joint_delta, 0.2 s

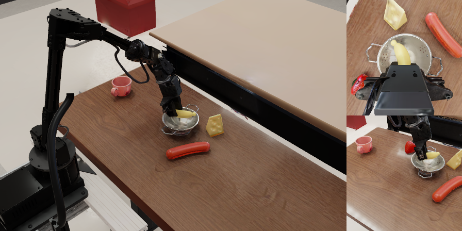R joints 2 19 22 -25 45 85, 340 -33 58, 15 -30 -94, -91 -42 -1, 19. Camera -237 -615 699, 55 56 -63, 71 -70 0

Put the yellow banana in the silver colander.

R504523506485486520481
